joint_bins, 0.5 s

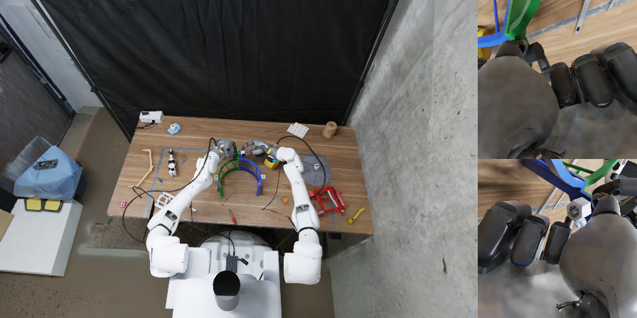R joints -20 -17 -22 -62 -7 -5 48, 647 -6 155, -34 74 -58, -90 -8 43, 38, tips -75 -139 231, -71 -186 231, -31 -138 134, -12 -143 127, 7 -146 125. L joints 28 27 39 -100 42 30 -30, 643 37 152, 6 -35 -93, 98 18 0, 18, tips -50 156 218, -50 185 219, -18 147 127, 0 153 117, 17 159 112. Camera -125 -11 1378, 51 2 -86, 5 -100 1

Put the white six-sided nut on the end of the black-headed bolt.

109 125 130 138 115 210 80 109 128 128 128 128 128 128 128 128 128 128 128 128 128 128 128 128 128 128 128 128 128 128 0 128 128 128 128 128 128 128 128 128 128 128 128 128 128 128
